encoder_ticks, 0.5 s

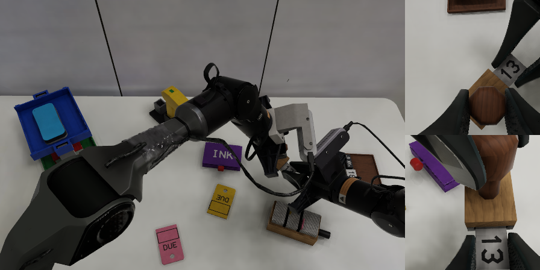R joints 3 105 -27 -43 -46 5, 351 -180 73, 66 53 -54, 67 -73 11, 22. L joints -44 135 -119 -18 52 56, 373 -148 130, 14 -51 -85, -98 2 -17, 24. Camera -2 20 688, 59 -1 -80, -2 -100 0
2086,3239,1741,1555,1527,2102,22,1543,3579,691,1838,2641,2691,24

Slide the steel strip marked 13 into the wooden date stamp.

2087,3243,1736,1555,1525,2101,0,1545,3579,691,1838,2640,2691,0
